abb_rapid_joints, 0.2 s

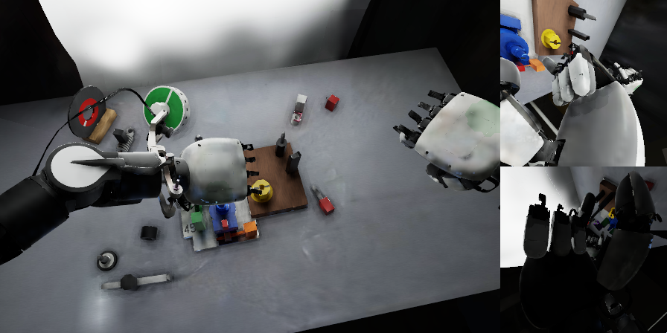R joints -54 -23 46 -13 40 -66, 412 -287 190, 11 29 -95, -79 -55 -26, 35, tips 43 104 69, 46 44 74, 27 74 4, 40 74 -9, 51 73 -27. L joints 18 -69 71 113 -38 -7, 430 47 124, -30 -2 -96, 7 -100 0, 34, tips 35 -103 70, 35 -43 71, 12 -75 5, 24 -77 -10, 38 -77 -26. Camera 224 18 640, 42 -7 -90, -16 -99 0
T_ROB_R: MoveAbsJ [-53.8,-22.8,45.5,-13.3,40.1,-65.6], vmax, fine, tool0;
T_ROB_R: g_MoveTo 34.6;
T_ROB_R: Set_thumb [43.0,103.8,69.2];
T_ROB_R: Set_index [45.6,43.9,74.3];
T_ROB_R: Set_middle [26.8,74.3,4.5];
T_ROB_R: Set_ring [40.2,74.3,-9.0];
T_ROB_R: Set_little [51.4,72.9,-27.0];
T_ROB_L: MoveAbsJ [17.9,-69.5,71.5,112.6,-37.9,-7.3], vmax, fine, tool0;
T_ROB_L: g_MoveTo 33.7;
T_ROB_L: Set_thumb [34.8,-103.1,70.4];
T_ROB_L: Set_index [35.1,-43.2,71.4];
T_ROB_L: Set_middle [12.3,-74.6,4.9];
T_ROB_L: Set_ring [24.2,-76.5,-9.6];
T_ROB_L: Set_little [38.0,-77.5,-25.9];

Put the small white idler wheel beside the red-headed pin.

T_ROB_R: g_MoveTo 40.1;
T_ROB_R: Set_thumb [43.0,103.1,69.1];
T_ROB_R: Set_index [45.6,44.1,74.3];
T_ROB_L: MoveAbsJ [19.9,-61.5,66.2,109.6,-37.6,-3.4], vmax, fine, tool0;
T_ROB_L: g_MoveTo 32.4;
T_ROB_L: Set_thumb [34.9,-102.4,70.3];
T_ROB_L: Set_index [35.1,-43.4,71.4];
